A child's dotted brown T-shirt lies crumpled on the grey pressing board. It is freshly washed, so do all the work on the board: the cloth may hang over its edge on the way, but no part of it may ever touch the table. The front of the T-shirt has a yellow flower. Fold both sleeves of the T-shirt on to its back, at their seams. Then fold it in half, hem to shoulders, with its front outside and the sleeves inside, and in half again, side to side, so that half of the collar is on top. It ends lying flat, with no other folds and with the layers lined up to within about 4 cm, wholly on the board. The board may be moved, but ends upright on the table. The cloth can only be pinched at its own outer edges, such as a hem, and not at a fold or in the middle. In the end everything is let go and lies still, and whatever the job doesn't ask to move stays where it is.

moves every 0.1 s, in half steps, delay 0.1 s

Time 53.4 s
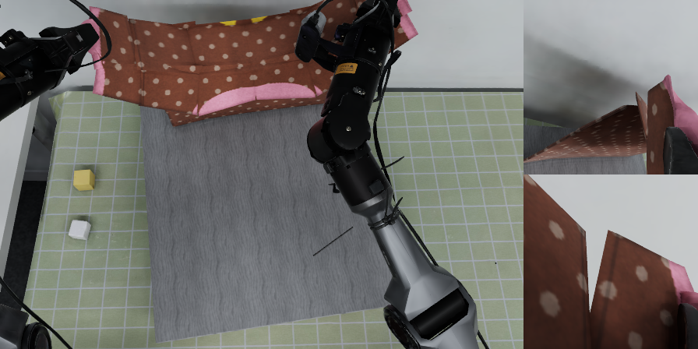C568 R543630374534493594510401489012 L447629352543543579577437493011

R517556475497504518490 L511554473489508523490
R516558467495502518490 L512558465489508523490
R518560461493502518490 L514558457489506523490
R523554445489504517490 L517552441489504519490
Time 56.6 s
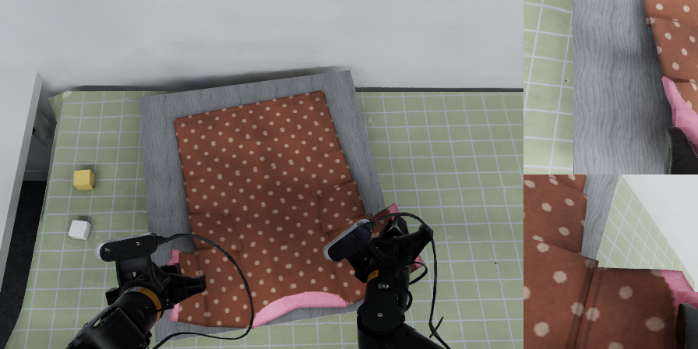C568 R557696311529555578559426531012 L467698291511587548598481511011

R490564490486514503490 L510558498489494517490
R490556492490514502490 L510548498491494516490
R492546492492512500490 L506540498493494514490
R494536494494510500490 L502532498495496512490
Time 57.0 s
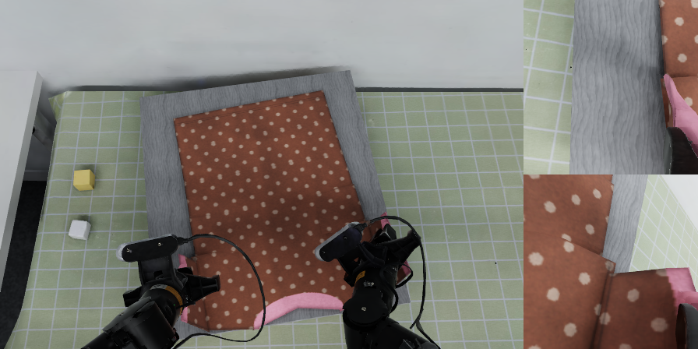C568 R555705310531561573563429532012 L469707291504590543598488515011

R492526494494512500490 L502522498497496514490
R490518494494512500490 L506516498497494516490
R490514494496514500490 L506510500497494516490
R494514492496516498490 L504508500495492518490
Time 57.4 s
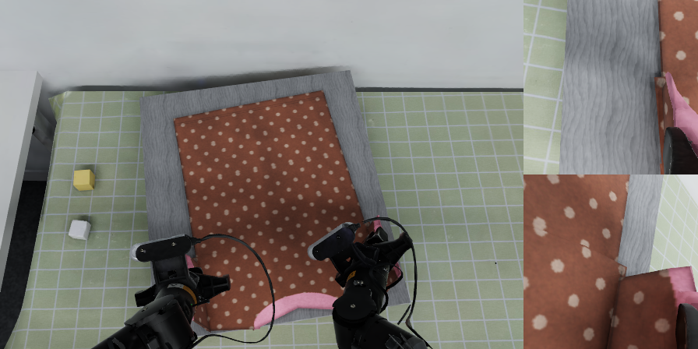C568 R552708310531563571567432531012 L472710292499590543598493517011

R496514492496516496490 L502510498495492518490
R500512494496512496490 L498508496497494516490
R506510494496510494490 L492506494499496512490
R508508496496508494490 L488504495498498508490
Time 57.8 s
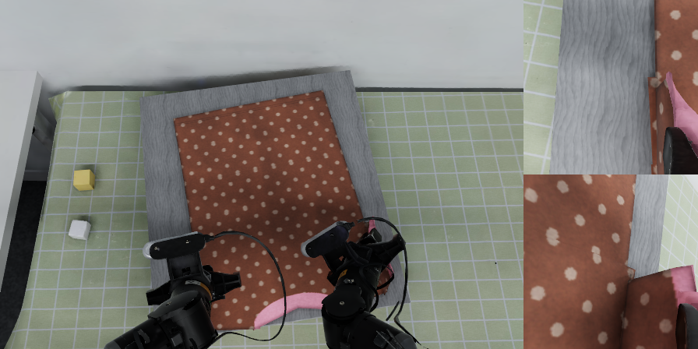C568 R550708309533564569569433528012 L474711292493591541598498519011

R510508496496506494490 L486504495498498508490
R510508496498506494490 L486504495498498508490
R510508496498506492490 L488504495498498508490
R508508496498504494490 L490504496498498506490
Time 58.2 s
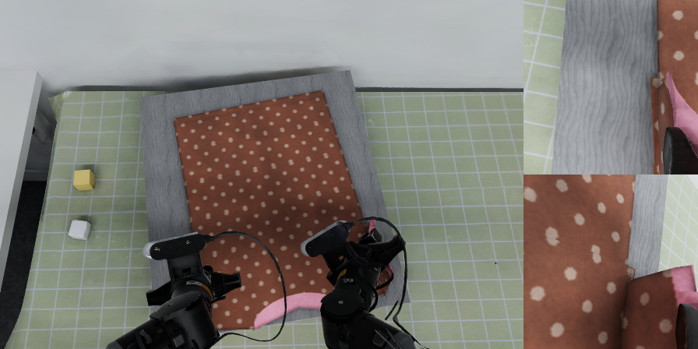C568 R550709309535564568569433528012 L474711292492591541598500520011

R504504498 L492504496
L496502498
hold
hold
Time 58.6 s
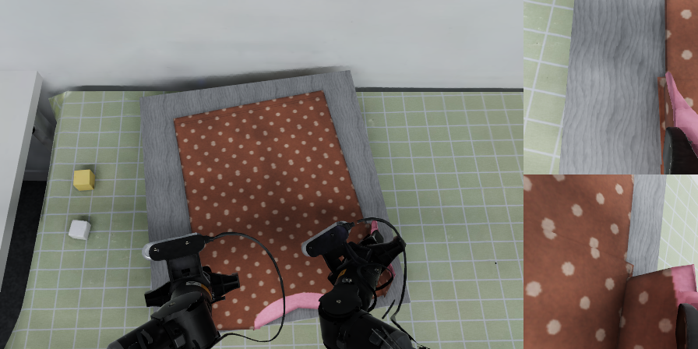C568 R551709309537564567568432527012 L473711292490591541598502521011

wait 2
R500502500500500500508 L500504500498500500509
R500504500 L500506500
R494510498500500500514 L506510502500500500514
R488514497500500500505 L512512501500500500505
